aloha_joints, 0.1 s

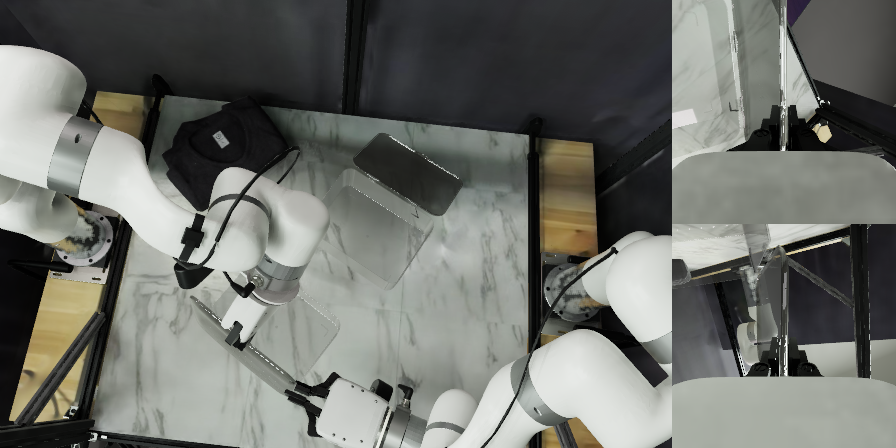R joints 44 25 -59 -112 67 -22, -262 29 195, 27 96 -11, -94 28 17, 7. L joints -6 5 -74 -33 87 -147, -189 122 273, -46 34 -82, -71 42 57, 6. Camera -250 -28 1153, 30 2 -95, 11 -99 2
[-0.096, 0.088, -1.284, -0.567, 1.523, -2.571, 0.07, 0.760, 0.430, -1.024, -1.954, 1.164, -0.388, 0.08]

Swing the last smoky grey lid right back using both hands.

[-0.142, 0.055, -1.261, -0.544, 1.494, -2.611, 0.02, 0.764, 0.446, -1.054, -1.947, 1.163, -0.476, 0.03]
